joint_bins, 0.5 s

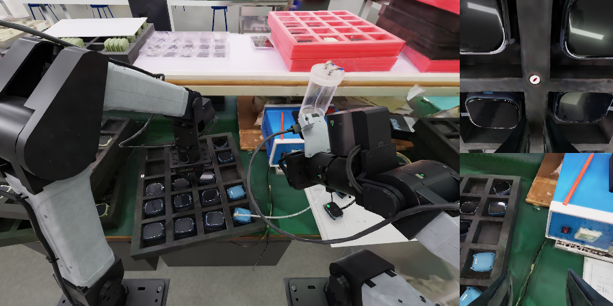R joints 19 39 32 -32 0 0, 240 -148 172, 74 25 -63, 32 -95 0, 47. L joints -24 107 71 -58 2 -37, 283 97 45, -8 0 -100, 22 -98 -2, 15. Camera -62 2 516, 69 -2 -72, -1 -100 1

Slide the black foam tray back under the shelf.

128 128 128 128 128 128 121 131 138 139 123 130 128 21
